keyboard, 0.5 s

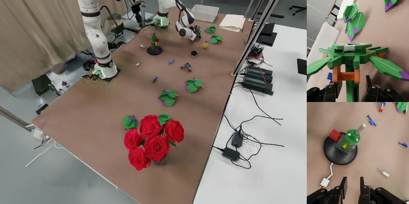R -134 628 1369, 27 86 -44, -13 -42 -90, 28. L 437 829 1574, 53 44 73, 18 78 -60, 46. Camera 866, -2 80 60, 100 3 0

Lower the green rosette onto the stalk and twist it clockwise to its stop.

L> s1 x1
